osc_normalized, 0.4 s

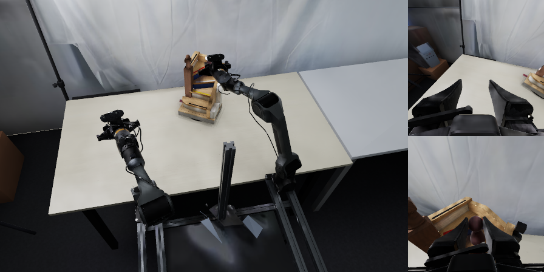R 587 -77 266, 96 16 -23, 16 -99 -1, 30. L 248 377 285, 86 29 -43, 31 -95 -1, 53. Camera -560 166 1146, 62 -12 -78, -18 -98 0

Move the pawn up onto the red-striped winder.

[0.115, 0.076, 0.165, 0.003, 0.007, 0.374, 0.64, 0.000, 0.000, 0.000, 0.000, 0.000, 0.000, -0.10]
